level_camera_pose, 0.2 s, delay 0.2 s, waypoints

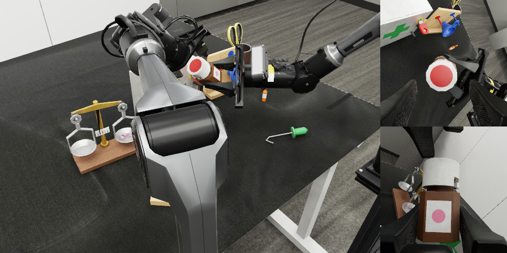R 48 441 734, -100 -1 5, 4 -59 81, 46. L -3 375 683, 40 60 69, 76 -64 11, 66. Camera 685, 0 64 77, 100 1 0
R512610433400499505504441581046 L499594421540560569576436511066

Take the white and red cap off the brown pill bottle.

R512610434400499506505441581035 L502597426540560569576436511066
